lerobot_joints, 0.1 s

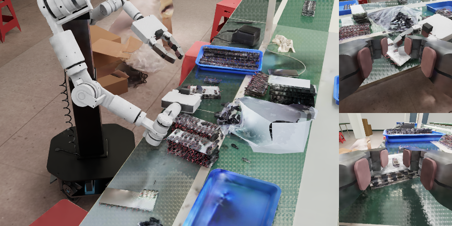R joints 113 -64 -87 -36 105 84 -115, 561 -250 47, 44 87 -21, 89 -45 -3, 40. L joints -81 -102 160 -113 28 59 -13, 491 -156 171, 58 -67 -46, -77 -64 -4, 47. Torso joints 329. Base. Camera 202 -2036 1131, 11 82 -56, 99 -13 0
{"right_j1.pos": 113.4, "right_j2.pos": -64.0, "right_j3.pos": -87.2, "right_j4.pos": -35.6, "right_j5.pos": 104.5, "right_j6.pos": 83.6, "right_j7.pos": -114.9, "right_grip.pos": 40, "left_j1.pos": -81.0, "left_j2.pos": -101.6, "left_j3.pos": 160.1, "left_j4.pos": -113.4, "left_j5.pos": 28.1, "left_j6.pos": 59.4, "left_j7.pos": -12.9, "left_grip.pos": 46, "t1.pos": 329.5, "forward.pos": 0.0, "left.pos": 0.0, "turn_left.pos": 0.0}

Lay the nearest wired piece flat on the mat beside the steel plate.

{"right_j1.pos": 112.9, "right_j2.pos": -64.2, "right_j3.pos": -87.0, "right_j4.pos": -36.3, "right_j5.pos": 104.5, "right_j6.pos": 83.0, "right_j7.pos": -114.8, "right_grip.pos": 21, "left_j1.pos": -81.0, "left_j2.pos": -101.6, "left_j3.pos": 160.1, "left_j4.pos": -113.4, "left_j5.pos": 28.1, "left_j6.pos": 59.4, "left_j7.pos": -12.9, "left_grip.pos": 44, "t1.pos": 329.5, "forward.pos": 0.0, "left.pos": 0.0, "turn_left.pos": 0.0}
